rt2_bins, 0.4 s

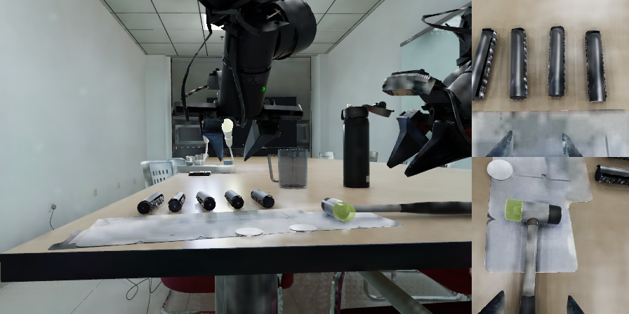R 396 -247 77, 5 69 -72, 98 11 17, 40. L 403 0 93, 67 14 -73, 18 -98 -2, 31. Camera -46 -13 97, 100 2 -2, 2 -100 -1

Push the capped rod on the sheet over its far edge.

0 128 128 128 128 128 128 140 111 164 157 127 132 122 140
